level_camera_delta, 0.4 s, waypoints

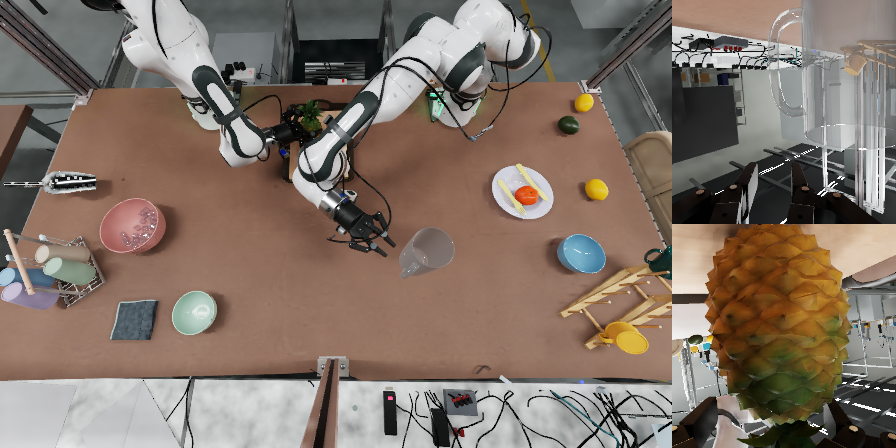R -89 779 677, 82 14 56, -54 -13 83, 89. L 131 704 172, 73 0 -68, 68 -7 73, 32. Camera 930, -2 94 33, 100 2 0

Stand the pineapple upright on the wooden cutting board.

R453495470500500498501 L500500500500500500499
